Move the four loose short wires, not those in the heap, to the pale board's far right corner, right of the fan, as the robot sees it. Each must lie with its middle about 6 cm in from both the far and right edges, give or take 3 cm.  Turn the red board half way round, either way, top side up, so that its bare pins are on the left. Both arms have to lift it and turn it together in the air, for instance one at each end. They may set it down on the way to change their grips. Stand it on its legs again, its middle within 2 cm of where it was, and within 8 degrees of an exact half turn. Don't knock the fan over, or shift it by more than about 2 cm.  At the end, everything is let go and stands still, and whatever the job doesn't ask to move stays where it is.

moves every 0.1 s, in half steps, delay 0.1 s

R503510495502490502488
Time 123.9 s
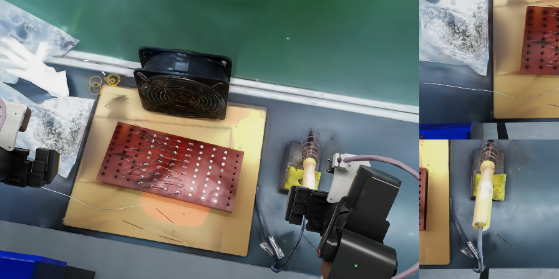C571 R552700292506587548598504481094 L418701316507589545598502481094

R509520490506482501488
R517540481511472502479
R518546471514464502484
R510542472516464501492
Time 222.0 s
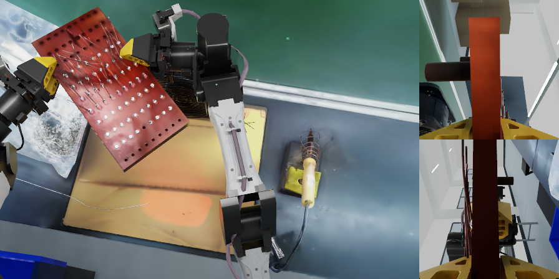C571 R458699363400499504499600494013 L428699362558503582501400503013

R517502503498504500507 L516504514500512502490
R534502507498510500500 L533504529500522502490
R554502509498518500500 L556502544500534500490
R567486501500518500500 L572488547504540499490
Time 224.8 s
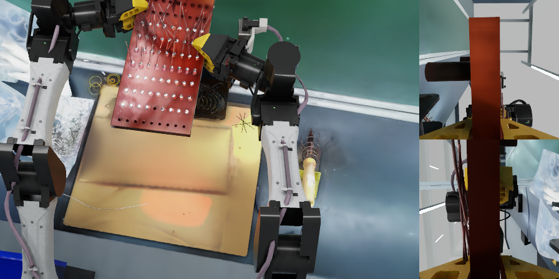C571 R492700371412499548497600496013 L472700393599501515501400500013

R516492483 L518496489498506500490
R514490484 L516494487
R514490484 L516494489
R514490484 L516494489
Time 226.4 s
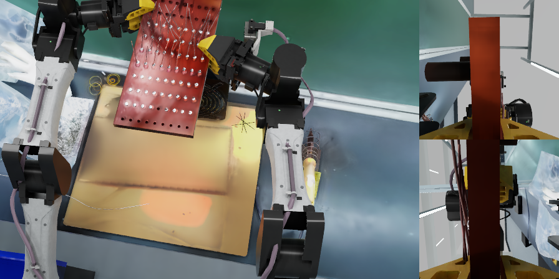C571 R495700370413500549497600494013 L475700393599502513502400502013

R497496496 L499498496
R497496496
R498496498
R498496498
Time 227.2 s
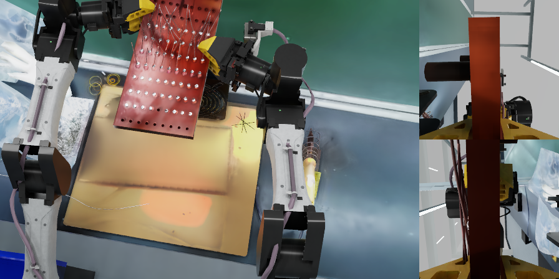C571 R495700369412500548497600494013 L475701392599502512502400503013

R498494500 L500496502502498500521
R498494500 L500496502502498500521
R500494502 L499498504502498500516
R502492510500508500490 L500512512
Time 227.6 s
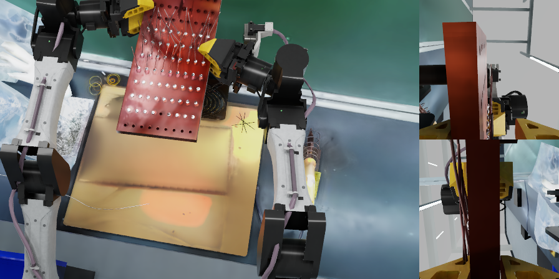C571 R495701368411500545497600494013 L475698390600501509501400502033

R500494512500510500490 L501512516500494500500
R500494512500510500490 L500514514500494500500
R500494512500508500490 L497512509500494500518
R502494512500508500490 L493512507500492500518
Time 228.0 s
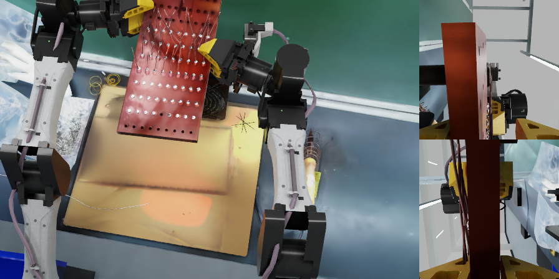C571 R495701368411500545497600494013 L475698390600501509501400501038

R502490510502508500490 L490516500496490501508
R503488508504506501490 L487520492494490501500
R503488508504506501490 L482522487494490501500
R505490505 L476524488494488501500
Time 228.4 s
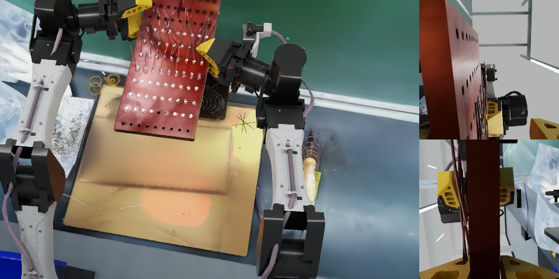C571 R494701368411501546497600493013 L474697388599501513501400499051

R505494503 L470532489492484501500
R504496501 L464536490492482501500
R504496499 L460538488494480501500
R502496498 L457542487492478501500
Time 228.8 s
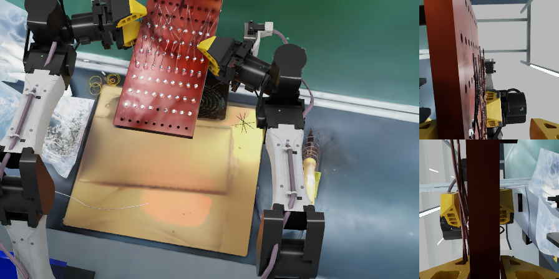C571 R495701369412500548497600493013 L471696383598501518501400498051

R502496498 L457542483490476500500
R502496498 L454542481492476499500
R502496498 L454540479490474500500
R502498498 L454542477486470500500
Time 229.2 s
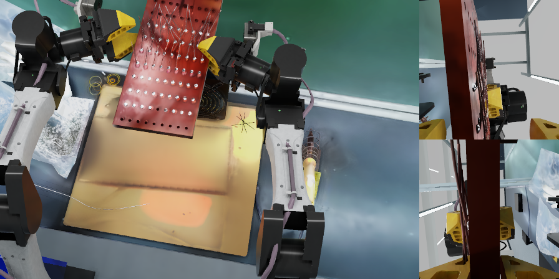C571 R495700369412500548497600493013 L466696377596500528501400496051

L453540471486468500500
L450538470490466500500
L450538468492464499500
L452542467490464500500
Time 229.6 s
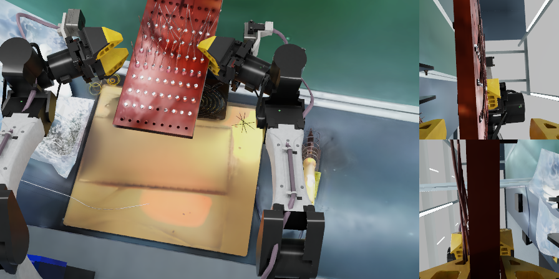C571 R495700369412500548497600494013 L460696369591499541501400497051

L453546463488462500500
L455544459488460500500
L456544452490456500500
L457542450490454502500
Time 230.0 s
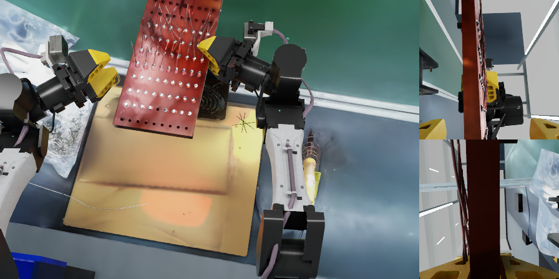C571 R495700369412500548497600494013 L455696358583499556501400497051

L459544450490454502500
L465546449488454502500
L472552450486454500500
L480552451486454500500
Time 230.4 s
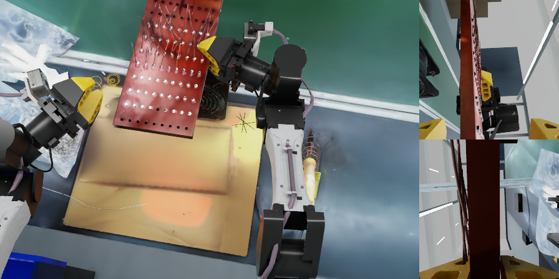C571 R495701369412500548497600494013 L449694345568497573500400496051

L482552454486454502500
L483554456486452502500
L483554460486450502500
L484556464486448502500
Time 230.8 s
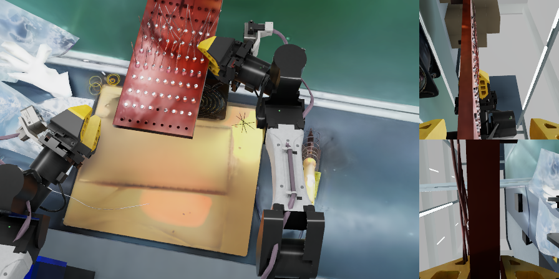C571 R495701369412500548497600494013 L450694332553496585499400496051

L486556474485446505500
L487558482485446505500
L489560492483446507500
L489564496481446509500
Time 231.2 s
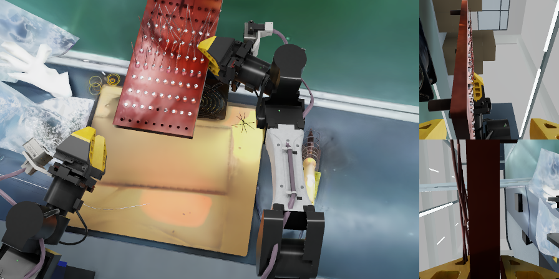C571 R495701369412500548497600494013 L452692323537494593497400494051

L496566501482446511500
L500562502484446513500
L508558511484444513500
L511556518484448515500
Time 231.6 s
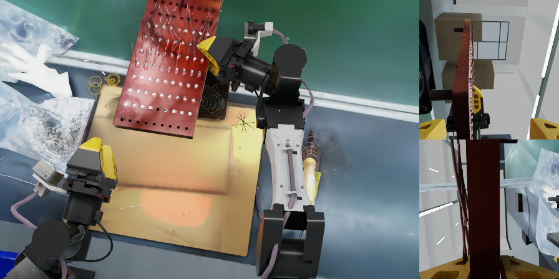C571 R495701369412500548497600494013 L455694319518495598495400496051

L509542521488454514500
L505530519492462511500
L507524517491470510500
L513528516492476511500
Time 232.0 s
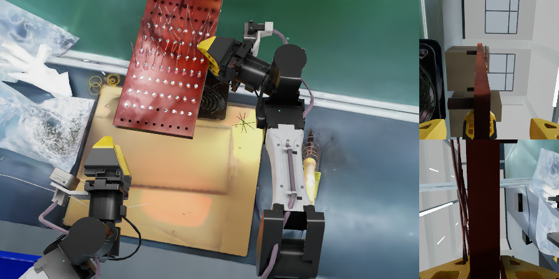C571 R495701369412500548497600494013 L457697321499499600498400499051

L517528517492480511500
L521530517492482511500
L523530517492484511500
L520530513492490511500
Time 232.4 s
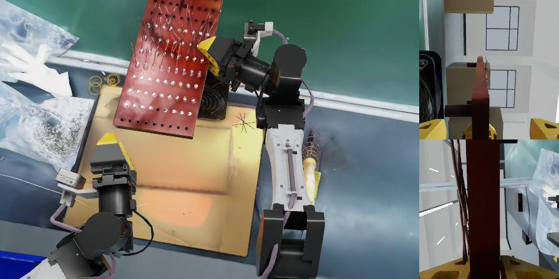C571 R495701369412500548497600494013 L459697323489499599498400499051

L516530510492494511500
L515528508494496511500
L517530507494498511500
L518530509492500511500
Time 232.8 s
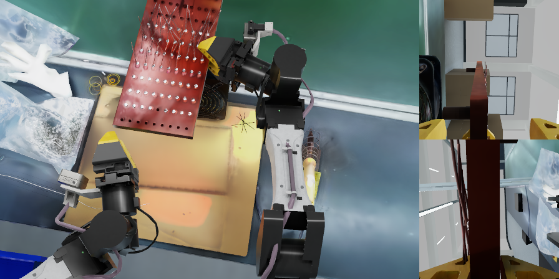C571 R495701369412500548497600494013 L459696323485499599497400498051

L518534509492500513500
L515526508494500511500
L511516504495500507500
L504506501
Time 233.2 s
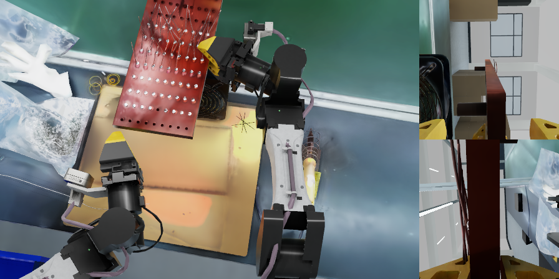C571 R495701369412500548497600494013 L461700324485501599501400501051

hold
hold
hold
hold
L509498507500494500500
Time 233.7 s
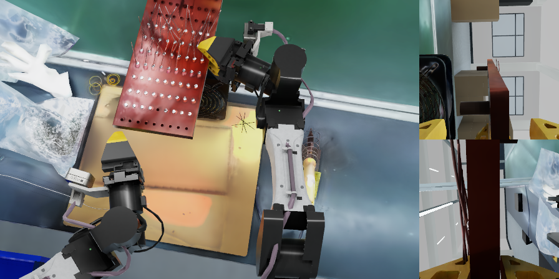C571 R495701369412500548497600494013 L461700324485502599503400502051

L518492513500490500500
L528490522500484500500
L531488527502478498500
L531492531502472498500
